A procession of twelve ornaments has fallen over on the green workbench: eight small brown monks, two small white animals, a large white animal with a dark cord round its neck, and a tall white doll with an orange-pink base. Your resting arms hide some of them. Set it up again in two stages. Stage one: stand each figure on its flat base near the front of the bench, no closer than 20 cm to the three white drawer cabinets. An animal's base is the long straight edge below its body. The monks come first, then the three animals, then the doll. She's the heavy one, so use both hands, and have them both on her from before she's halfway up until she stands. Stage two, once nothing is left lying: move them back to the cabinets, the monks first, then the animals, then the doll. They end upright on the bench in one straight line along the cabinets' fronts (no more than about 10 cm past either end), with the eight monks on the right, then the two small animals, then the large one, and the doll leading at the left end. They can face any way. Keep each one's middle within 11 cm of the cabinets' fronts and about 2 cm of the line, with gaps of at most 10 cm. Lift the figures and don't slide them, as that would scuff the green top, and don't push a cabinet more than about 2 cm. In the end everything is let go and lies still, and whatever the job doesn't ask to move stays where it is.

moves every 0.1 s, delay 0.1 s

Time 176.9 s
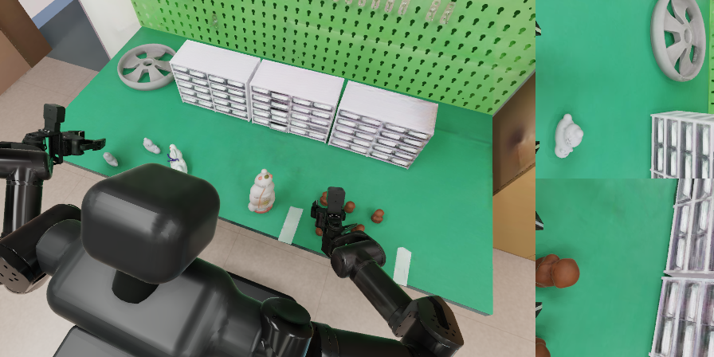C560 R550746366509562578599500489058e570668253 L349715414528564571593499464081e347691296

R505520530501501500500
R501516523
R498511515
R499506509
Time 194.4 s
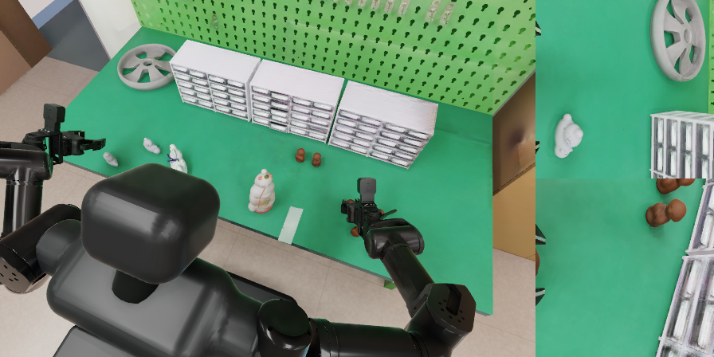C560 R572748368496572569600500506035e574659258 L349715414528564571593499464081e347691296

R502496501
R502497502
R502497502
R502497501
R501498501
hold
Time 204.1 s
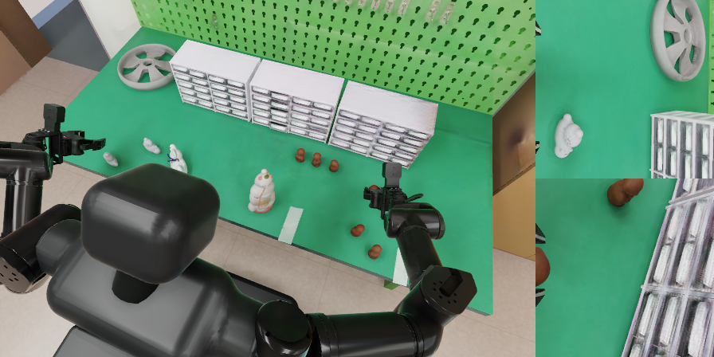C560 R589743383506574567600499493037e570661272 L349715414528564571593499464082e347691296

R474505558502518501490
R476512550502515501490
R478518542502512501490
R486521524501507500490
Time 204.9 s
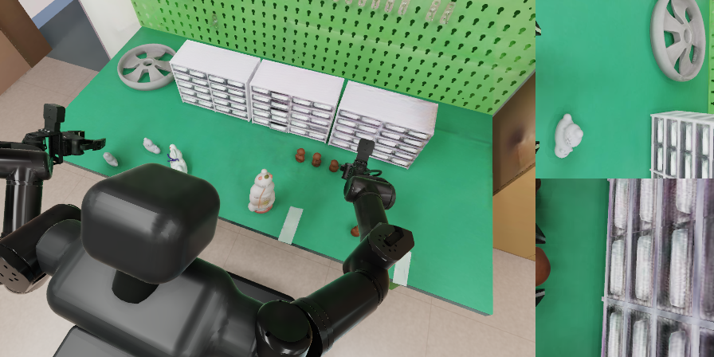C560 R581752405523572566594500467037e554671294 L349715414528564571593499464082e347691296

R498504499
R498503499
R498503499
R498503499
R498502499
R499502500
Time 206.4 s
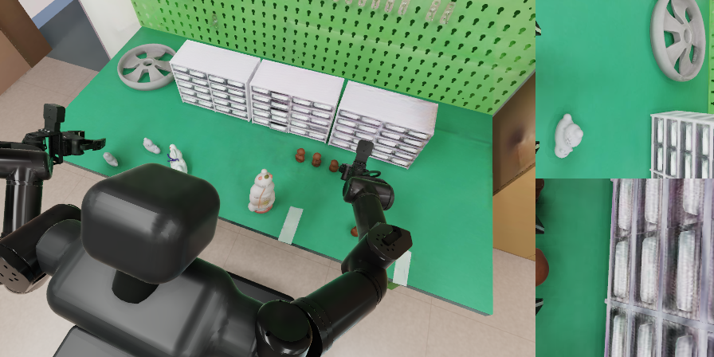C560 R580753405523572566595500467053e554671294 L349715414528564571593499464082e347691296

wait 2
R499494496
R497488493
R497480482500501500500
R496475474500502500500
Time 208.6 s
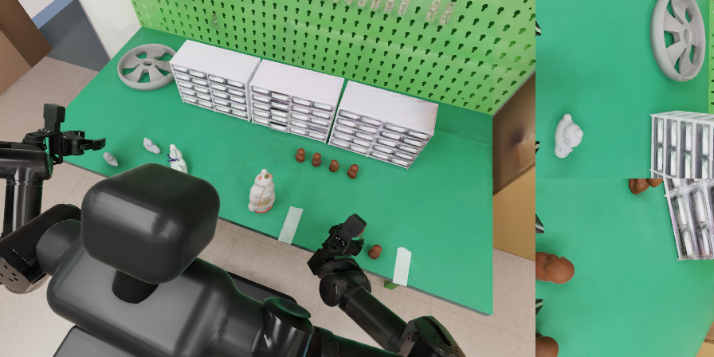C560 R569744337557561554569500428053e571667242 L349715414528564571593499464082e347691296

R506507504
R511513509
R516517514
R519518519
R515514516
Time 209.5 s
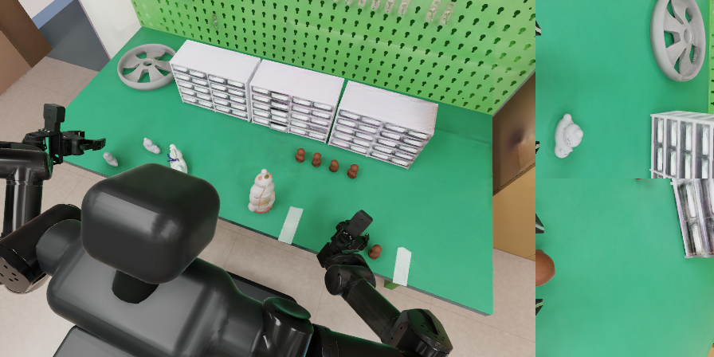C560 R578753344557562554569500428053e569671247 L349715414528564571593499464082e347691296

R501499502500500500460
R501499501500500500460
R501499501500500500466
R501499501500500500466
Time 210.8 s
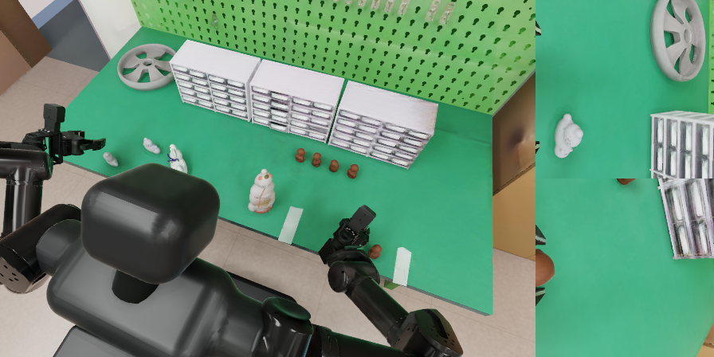C560 R578746345557562554569500428035e571667247 L349715414528564571593499464082e347691296

R505497511499498500490
R509494523499496500490
R517489544501493500490
R521488558501489500490
R525488565502489500490
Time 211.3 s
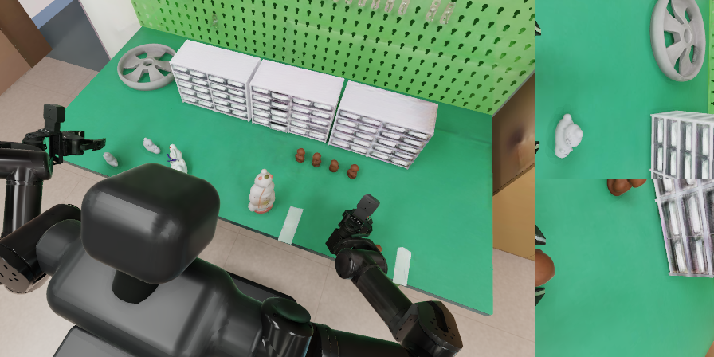C560 R583745359549564559577499436035e570668254 L349715414528564571593499464082e347691296

R525490566502490500490
R524496565501489499490
R523499566502489499490
R520506558501491499490
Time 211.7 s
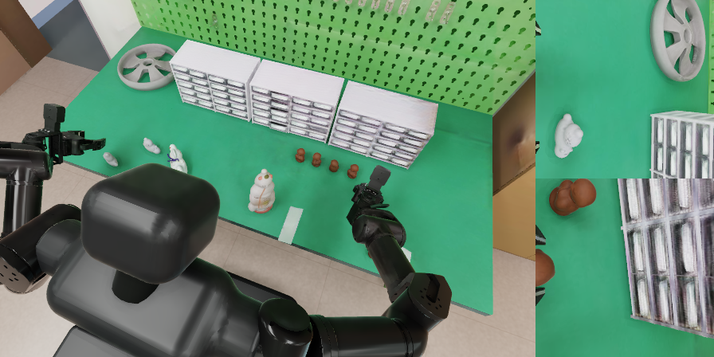C560 R593745385539563568587500450035e567669270 L349715414528564571593499464082e347691296

R516511551501492499490e474503557
R508515531501495499490
R503515516
R499514505
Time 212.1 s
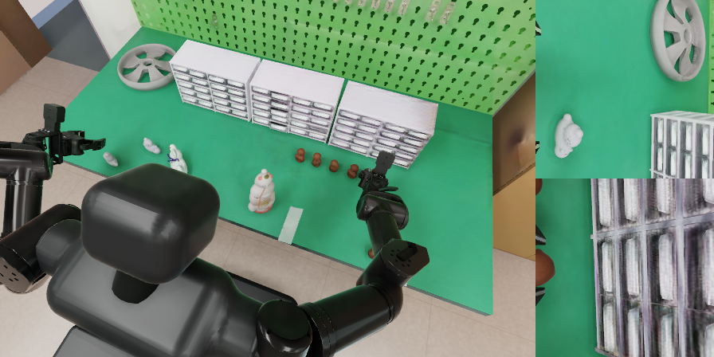C560 R598750399534561571590500457035e559671286 L349715414528564571593499464082e347691296

R498510501
R498505500
R499503499
R498502499
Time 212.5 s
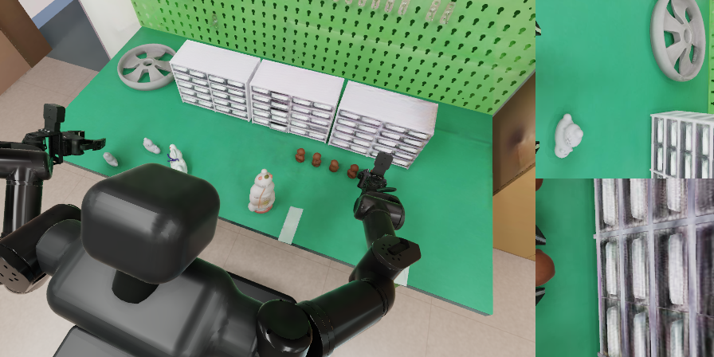C560 R598752399534561571590500457035e557673288 L349715414528564571593499464082e347691296

R499502499
R499502499
hold
hold
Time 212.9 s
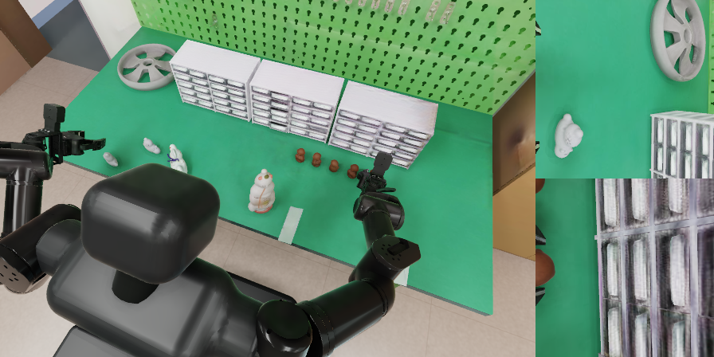C560 R597752399534561571590500457035e557673288 L349715414528564571593499464082e347691296

hold
hold
R500500500500500500520
R500500500500500500520
R500500500500500500517
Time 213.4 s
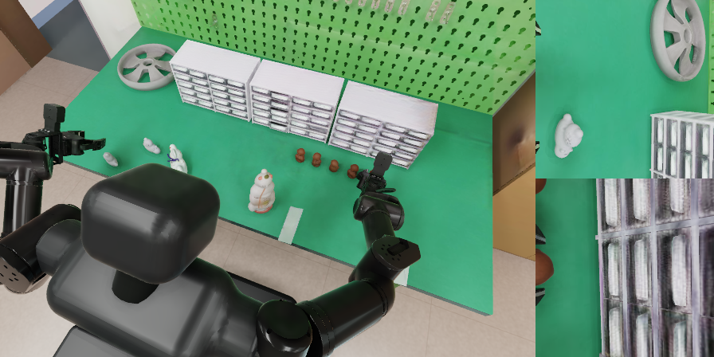C560 R597753399534561571590500457049e557673288 L349715414528564571593499464082e347691296

R500500500500500500505
hold
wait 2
R498495497
R496490493
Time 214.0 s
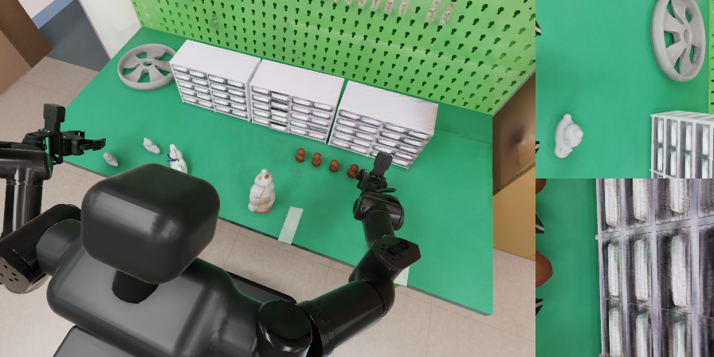C560 R597752399534561571590499457053e559672286 L349715414528564571593499464082e347691296

R495483483
R494477474
R494479458500499501505
R495484446499499501505
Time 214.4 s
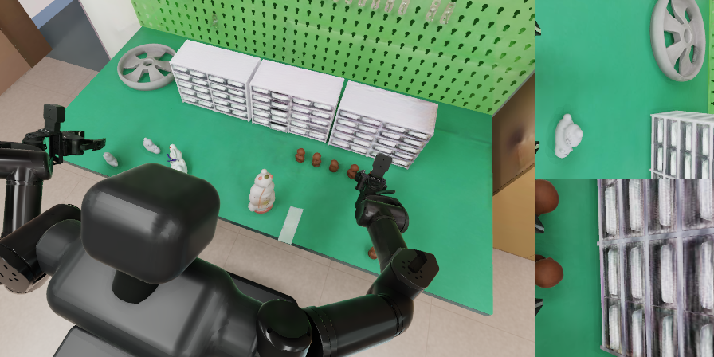C560 R592743390533561572591501458054e566667273 L349715414528564571593499464082e347691296

R497491436
R495493434500499500500
R495497432
R495500430
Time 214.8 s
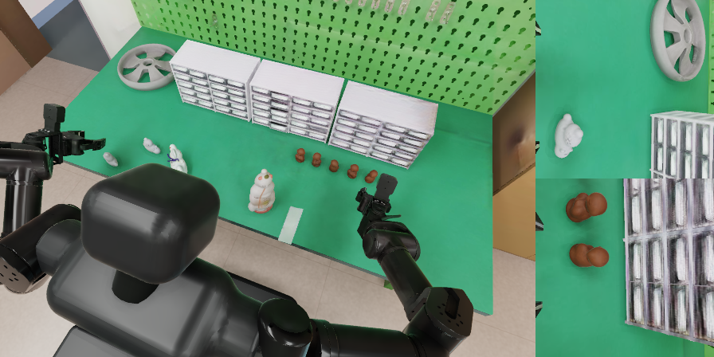C560 R590739365532561573591501459057e574659252 L349715414528564571593499464082e347691296

R494501431498500500500
R494503431
R494505431498499499500
R493507431
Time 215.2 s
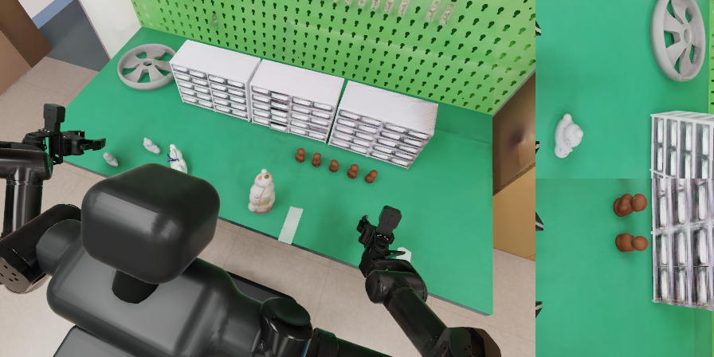C560 R586739339531560573592500461057e575648235 L349715414528564571593499464082e347691296

R494510434
R494512438498500501500
R498513459
R501513479
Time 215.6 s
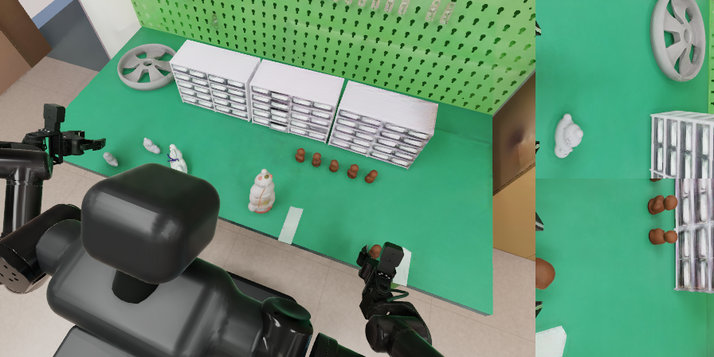C560 R584743317531562572592500461057e574641226 L349715414528564571593499464082e347691296

R501506495
R500503499
hold
hold
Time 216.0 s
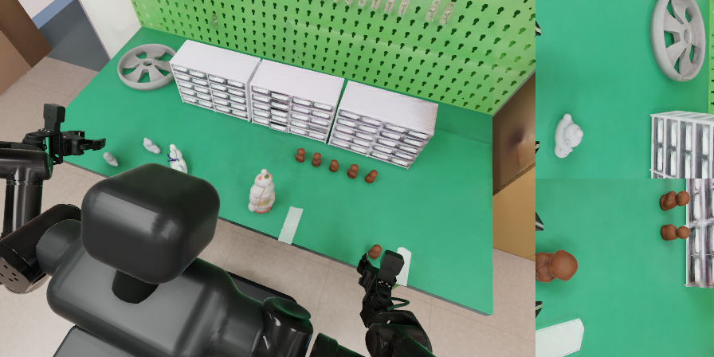C560 R585744316531562572592500461057e574642227 L349715414528564571593499464082e347691296

hold
R503506507
R506512514500499499500
R508516522
R510519527
R507514522
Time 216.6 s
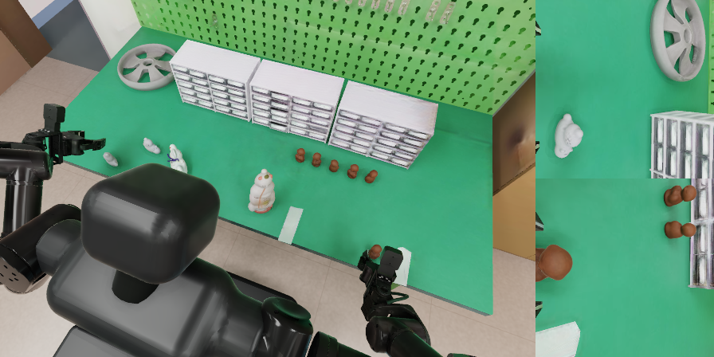C560 R588751322531562572592499462057e574647230 L349715414528564571593499464082e347691296

R504508516
R502504508
R501501505
R501500503500500500460
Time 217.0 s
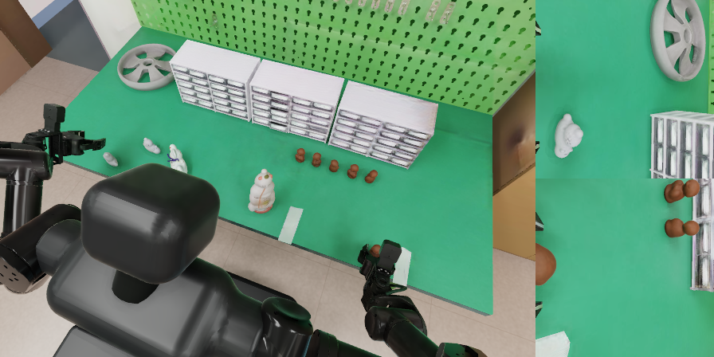C560 R589753326531562573592499462057e574652233 L349715414528564571593499464082e347691296

R501499502500500500460
R501499502500500500460
R501499501500500500466
R501499501500500500466
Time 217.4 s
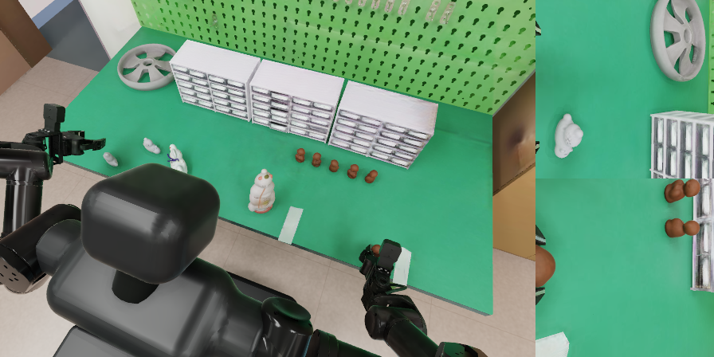C560 R589753326530562572592499462034e574651233 L349715414528564571593499464082e347691296

R501499501500500500466
R501492501
R500485500
R501481500
R502482500
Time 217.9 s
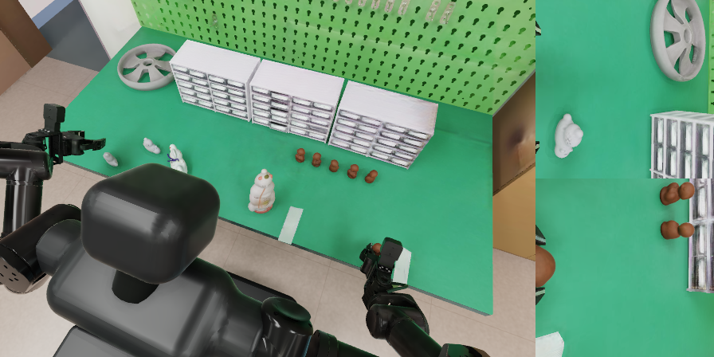C560 R589749327530562572592500462034e574649232 L349715414528564571593499464082e347691296

R502489500
R502495500
hold
hold
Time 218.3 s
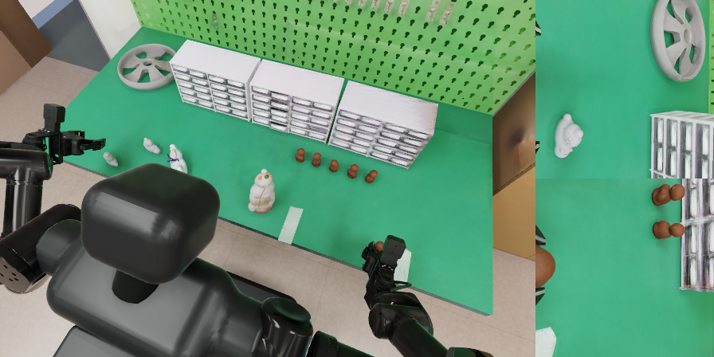C560 R589746327530562572592500462034e574647232 L349715414528564571593499464082e347691296

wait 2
R504497512
R509495524500502500490
R516491545502503500490
R520490558501503500490
R522489567502503500490
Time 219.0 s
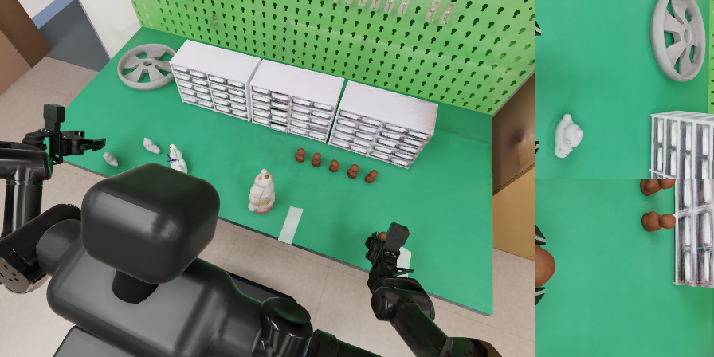C560 R595745340533563570591499458034e575652238 L349715414528564571593499464082e347691296

R522490569503503500490
R521495568502503500490
R520497568502503500490
R520500568502503500490
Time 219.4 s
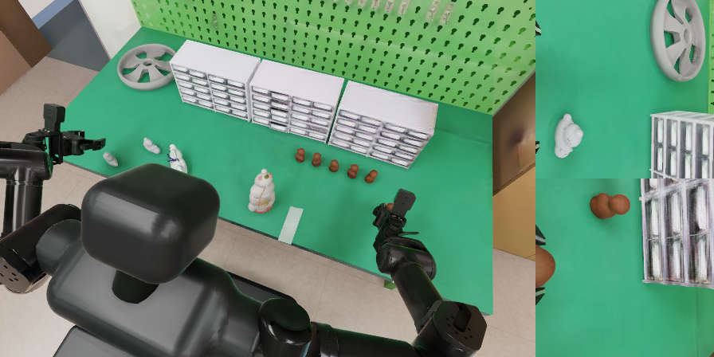C560 R606744366537562569589499454034e572661257 L349715414528564571593499464082e347691296

R519503568501503500490
R515507560501503500490
R512509553502503500490
R506516532
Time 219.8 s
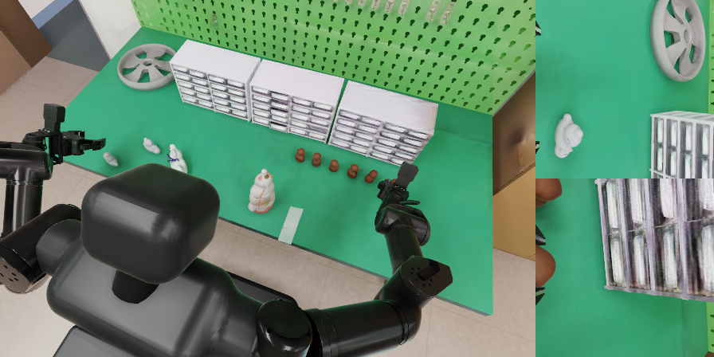C560 R614747389540561568586500449034e564668279 L349715414528564571593499464082e347691296

R499519516
R498515505
R498510501
R498505500
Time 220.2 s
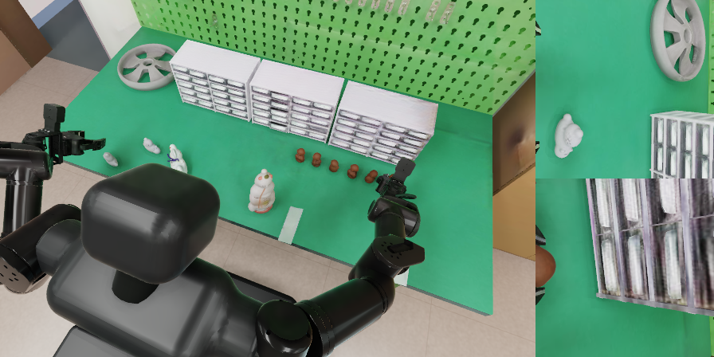C560 R615751393540561568586500449034e556672290 L349715414528564571593499464082e347691296

R498504499
R498502500
R498502500
R499502500
R499502500
R499502499
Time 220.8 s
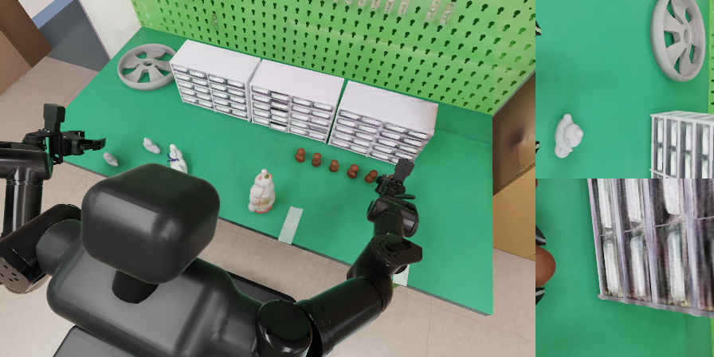C560 R614752393540561568586500449034e556672290 L349715414528564571593499464082e347691296

hold
hold
hold
hold
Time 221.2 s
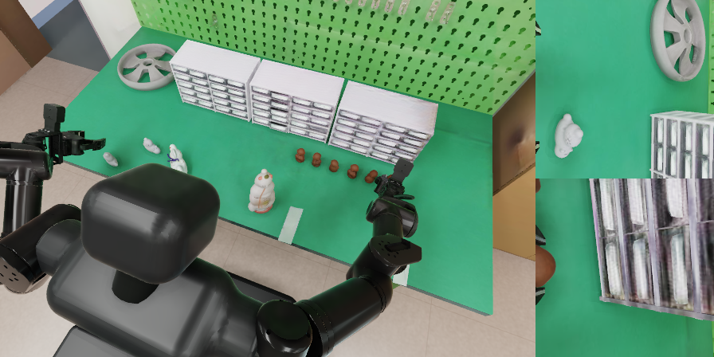C560 R614753393540561568586500449034e556672290 L349715414528564571593499464082e347691296

R501500500500500500520 L511497496499503502500
R501500500500500500520 L523494492497506503500
R498496498500500500517 L542491485495512505500
R495492496500500500505 L554490479493516506500
R495486488 L560493476492518507500
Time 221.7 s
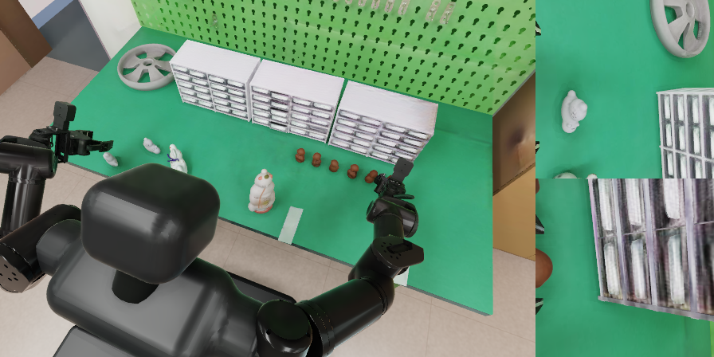C560 R613751392540561568586500449053e559671286 L364712408534571562587501451082e344688298

R494481483 L560497477492519507500e483479516
R498475470499498501500 L561503477493519505500e485480519
R501472460 L557507477493518506500
R509470447499498500500 L545509481497520509477
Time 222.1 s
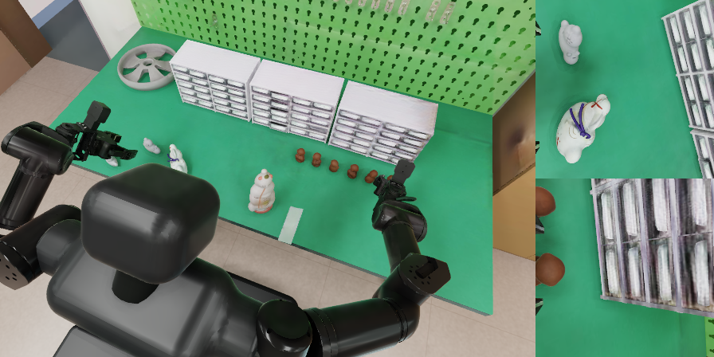C560 R611741382539562569587500451053e569664270 L389713398542580543571501430082e338679304

R510470442499497500500 L534507488503522512477
R513472437498497500500 L516509491507525518484
R512472437498497500500 L504508493511528522495e475448507
R511474436499497499500 L498509493510529524500e479446509
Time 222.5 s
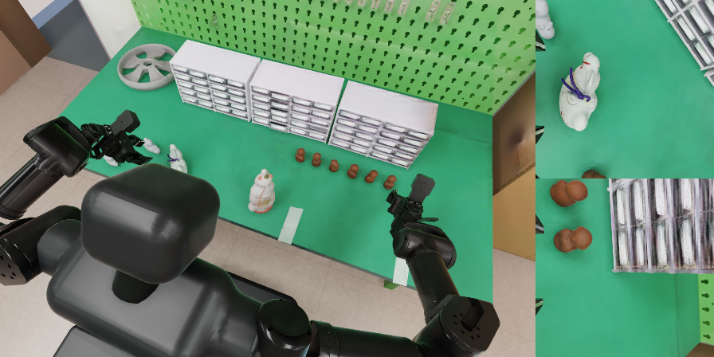C560 R613729359534563570590500456053e575651248 L397714397537584540539525411059e332667310

R511475437499497499500 L497511493509529524500
R511479435498497500500 L498511493508529524500
R512479435498497500500 L498512493506529524500
R512482433498497500500 L499511494505530523500
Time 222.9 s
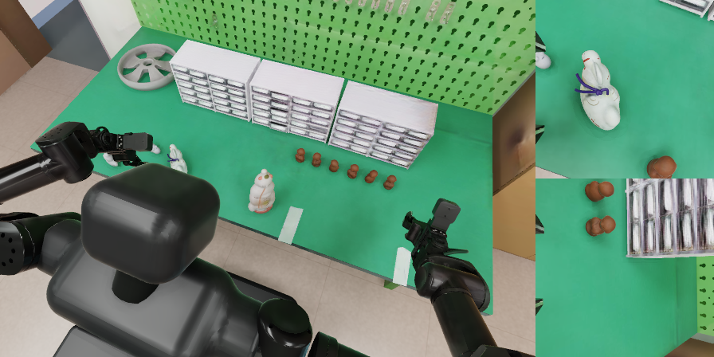C560 R616719335530563572592501461053e574636228 L397716396523589540487543411059e327651315

R511483434498497499500 L498511495505529523500
R510489446 L497511496504529524500
R508493460498500500500 L498510496502530524500
R503497480e493495488 L497509498501530523500
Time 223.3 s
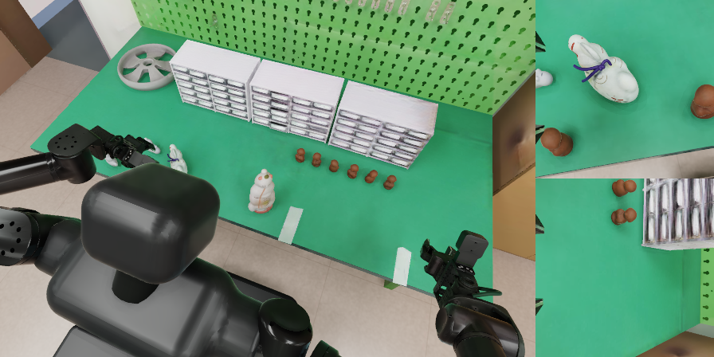C560 R619714315527564572594500465053e569625217 L396719395508592539436535432059e328645320

R502499492e496502493 L497509499500530523500
R500497502 L497508500499530523500
R501497502 L498507501498530522500
L498507502497530522500
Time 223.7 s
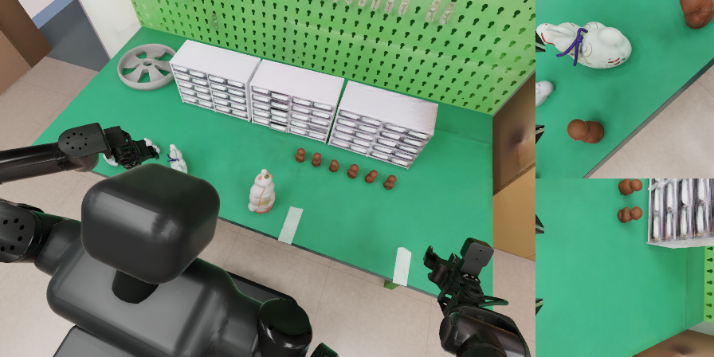C560 R619714313527564571593500464053e568625215 L395723394495593537405507469059e332642329

L498507501496530523500
L499507501495530523500
L499507502494530522500
L499508502492530522500e525498532
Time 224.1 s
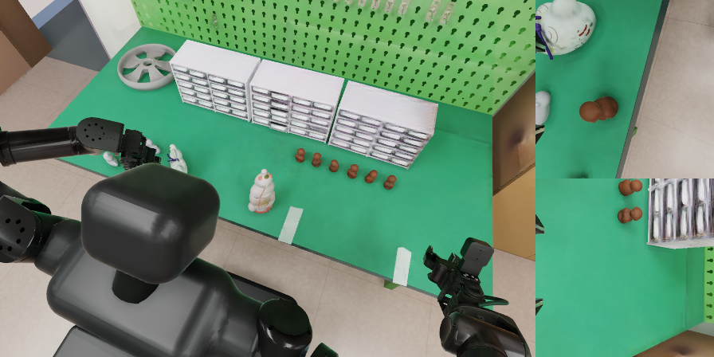C560 R619714313527565571593500464053e568625214 L395726394480591536405474514059e339639341

L498508502491530523500e529501532
L501511500489529522500
L500510500488529522500
L499510501487529521500
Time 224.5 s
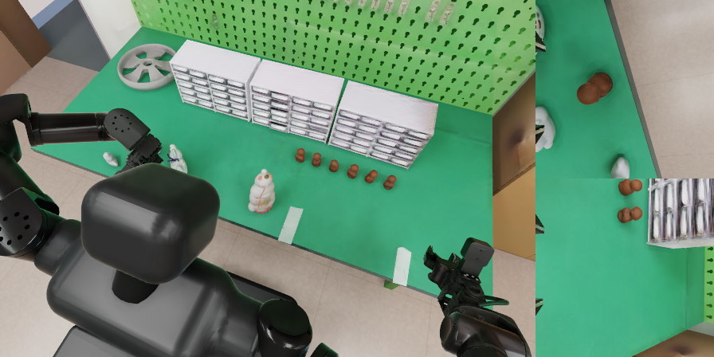C560 R619714313527565571593500464053e568625214 L394729394466588534434452557059e353637354

L499510500486528521500
L499510500484527522500
L499511500483527522500
L500511500483527521500
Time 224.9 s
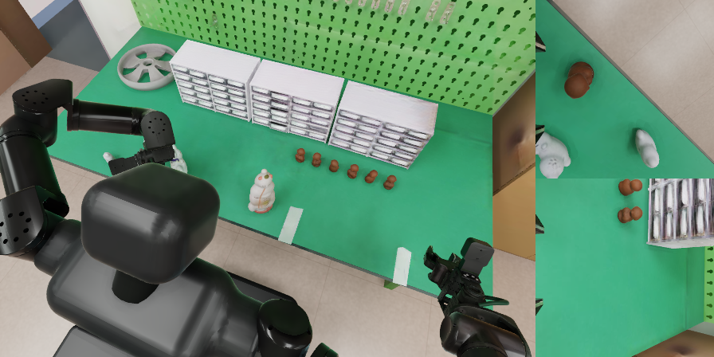C560 R619714313527565571593500464053e568625214 L393733394453582531479455587059e372637365

L500512498481526520500
L501511498482522517500
L502509497483520516500
L498507499484520516500e547481504
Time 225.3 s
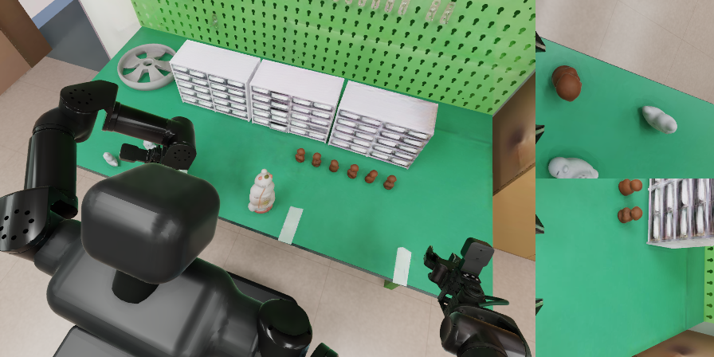C560 R619714313527565571593500464053e568625214 L393738394442577527518479596059e391638370

L497508499484519515500e553477501
L491506503490513511500
L488506506495508507500
L492504502498503504500
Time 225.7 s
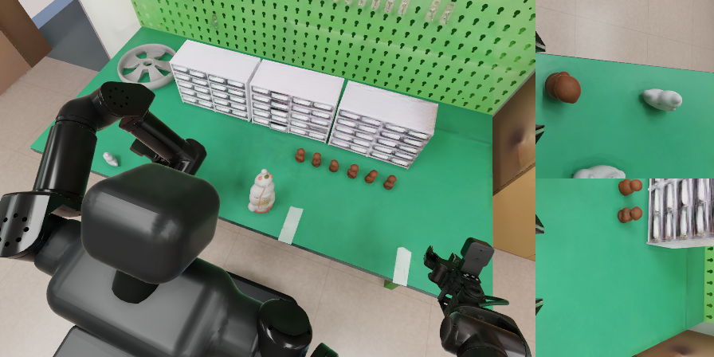C560 R619714313527565571593500464053e568625214 L391742394437573527538499593059e405633370

L497501500e508498499
Le505497499
L500499502
L499499502
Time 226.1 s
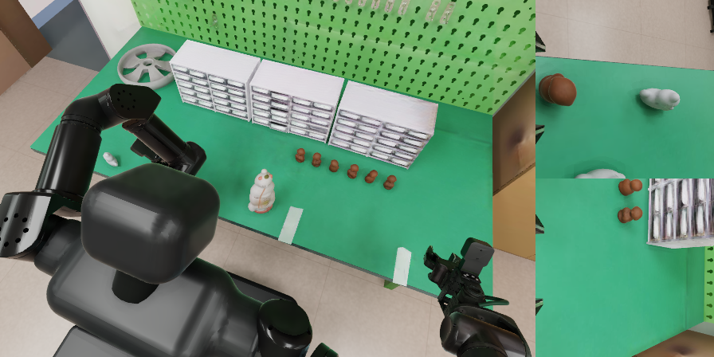C560 R619714313527565571593500464053e568625214 L391742394435572526538500592059e407633370

hold
hold
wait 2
L494507502
L488514504499500499500
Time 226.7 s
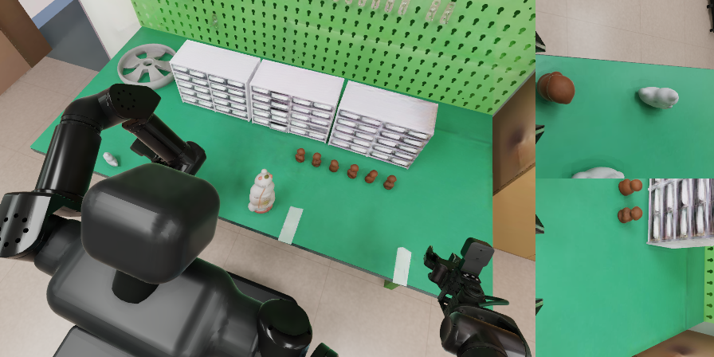C560 R619714313527565571593500464053e568625214 L390743395436572527539500592059e406634370

L479521506
L475523507
L480518504
L487512501
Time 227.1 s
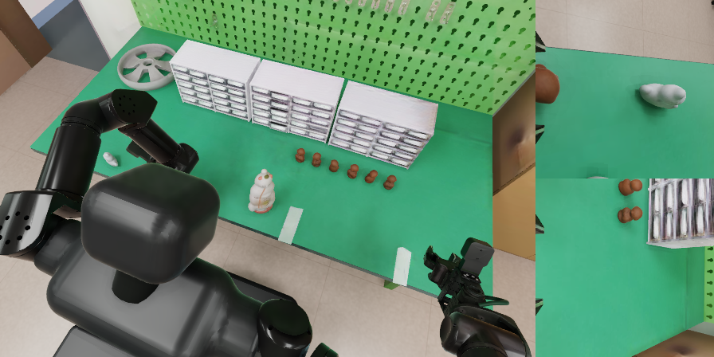C560 R619714313527565571593500464053e568625214 L383751398436572527539500592059e404637370

L494507501
L495504500
L498502500500500500460
L498501499500500500460
